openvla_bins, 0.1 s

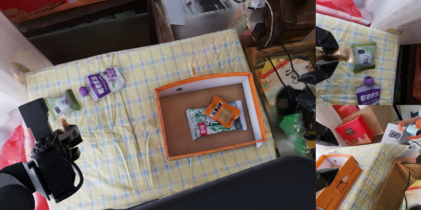R 333 -35 811, -70 -28 66, 16 83 53, 45. L -231 69 870, -16 -22 96, 93 -37 7, 28. Camera 935, 0 -19 -98

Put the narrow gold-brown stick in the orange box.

128 128 128 128 128 128 104 128 127 127 128 128 128 61
